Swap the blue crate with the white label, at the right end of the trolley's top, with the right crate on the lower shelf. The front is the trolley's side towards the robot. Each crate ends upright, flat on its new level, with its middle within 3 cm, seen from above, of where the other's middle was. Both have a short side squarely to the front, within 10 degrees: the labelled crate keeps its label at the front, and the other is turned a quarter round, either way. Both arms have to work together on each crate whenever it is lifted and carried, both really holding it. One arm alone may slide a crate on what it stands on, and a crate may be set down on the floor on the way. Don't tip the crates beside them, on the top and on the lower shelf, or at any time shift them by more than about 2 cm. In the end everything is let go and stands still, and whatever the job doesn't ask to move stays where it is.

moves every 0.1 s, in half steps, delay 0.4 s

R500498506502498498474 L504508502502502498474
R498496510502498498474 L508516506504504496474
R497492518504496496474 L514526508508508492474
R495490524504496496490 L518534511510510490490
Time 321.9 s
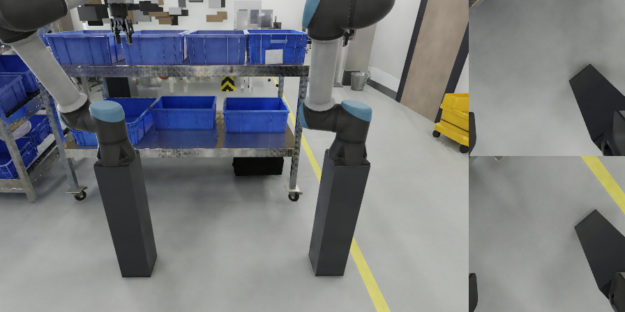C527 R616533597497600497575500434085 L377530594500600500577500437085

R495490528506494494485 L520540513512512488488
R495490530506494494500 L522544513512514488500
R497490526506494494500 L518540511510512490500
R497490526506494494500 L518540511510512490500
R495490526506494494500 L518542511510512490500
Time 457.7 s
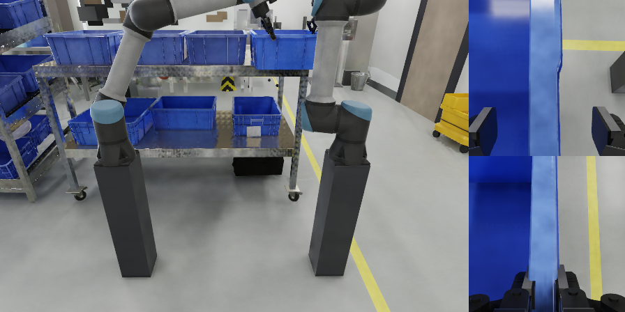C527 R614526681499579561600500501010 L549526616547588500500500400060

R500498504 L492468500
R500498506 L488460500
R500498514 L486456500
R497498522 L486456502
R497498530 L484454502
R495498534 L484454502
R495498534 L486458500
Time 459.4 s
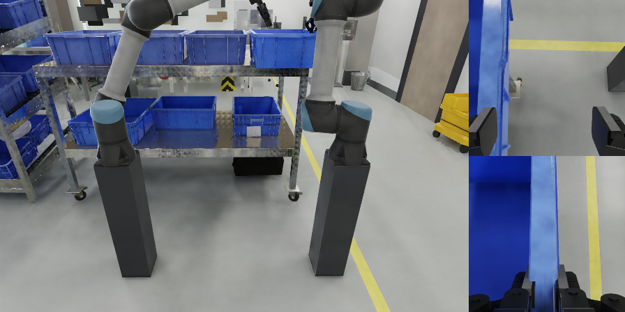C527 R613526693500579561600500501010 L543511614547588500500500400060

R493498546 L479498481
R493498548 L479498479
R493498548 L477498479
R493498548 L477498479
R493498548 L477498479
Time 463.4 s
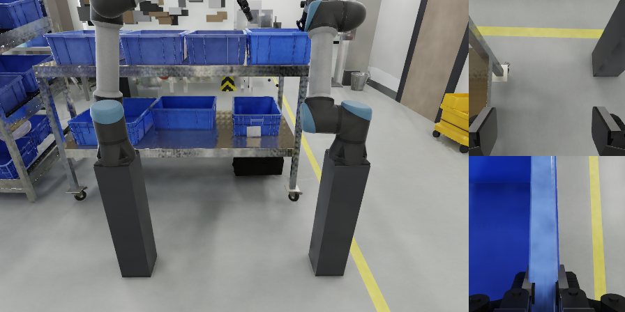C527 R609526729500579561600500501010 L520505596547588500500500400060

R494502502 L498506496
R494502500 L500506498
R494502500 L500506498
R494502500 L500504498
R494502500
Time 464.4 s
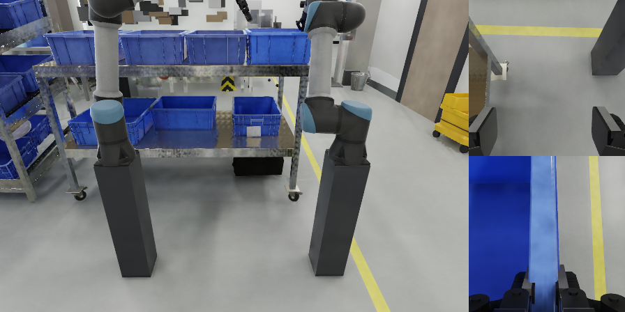C527 R609526730500579561600500501010 L520506595547588500500500400060

R496502498500500500540
R496502498500500500540
R496500498500500500540
R496498500500500500529
R498496500500500500515
R498496500500500500509
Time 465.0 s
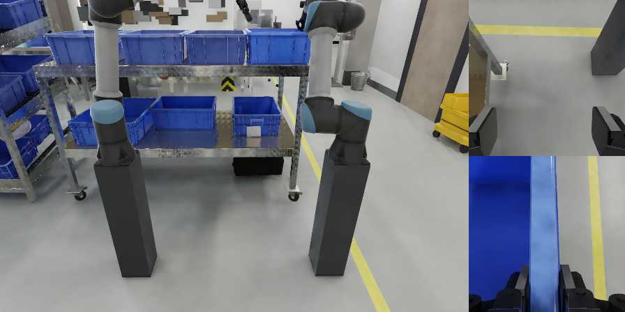C527 R609527730500579561600500500031 L520506595547588500500500400060

hold
hold
hold
hold
hold
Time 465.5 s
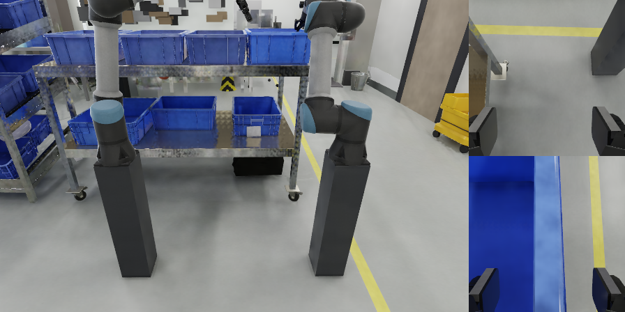C527 R608527730500579561600500500059 L520506595547588500500500400060

hold
hold
hold
R502482496512500500500
R502462490522500501500
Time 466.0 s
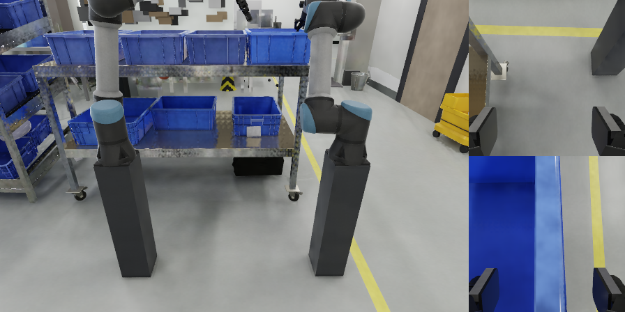C527 R608526730500579561600500500059 L520506595547588500500500400060

R501422478538500501500
R501384468550500501500
R501356450560500500500
R502338436566500500500
R502370444554500500500
R501406456538500501500
R503442470522500501500
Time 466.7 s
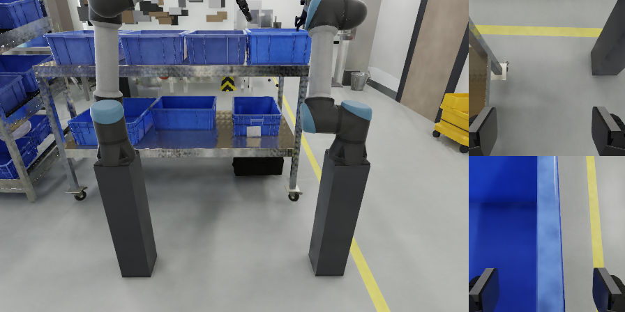C527 R608518728500569573600500501059 L520506595547588500500500400060

R503466482512500500500
R502480488506500500500
R502486492
R502490494
R502494496
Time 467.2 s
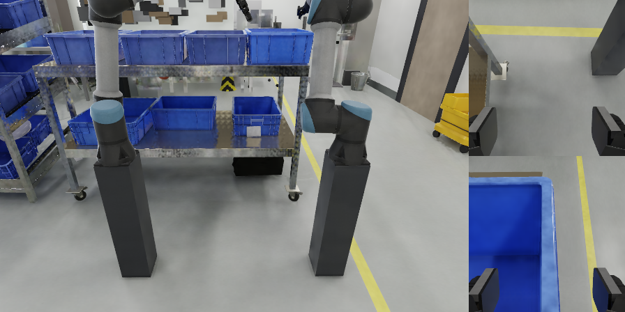C527 R608504722500552585600500501059 L520506595547588500500500400060

hold
hold
hold
hold
hold
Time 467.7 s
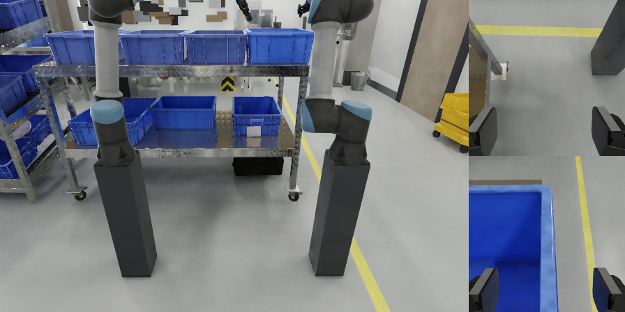C527 R608501721500550587600500501059 L520506595547588500500500400060

hold
hold
hold
hold
hold
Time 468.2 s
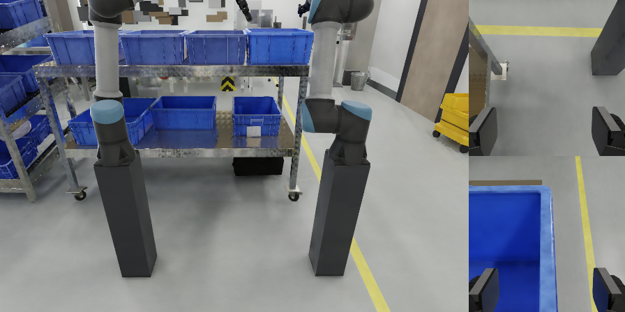C527 R608501721500550587600500501059 L520506595547588500500500400060

hold
hold
hold
hold
hold
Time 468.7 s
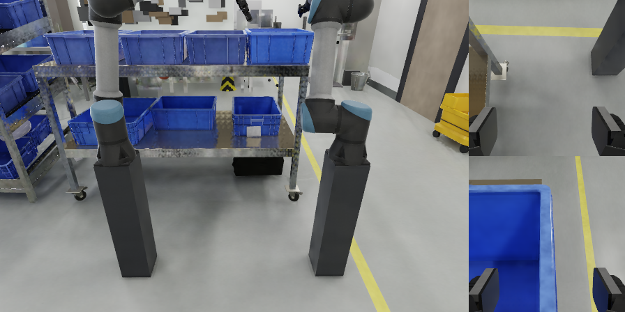C527 R608501721500550586600500500059 L520506595547588500500500400060

done
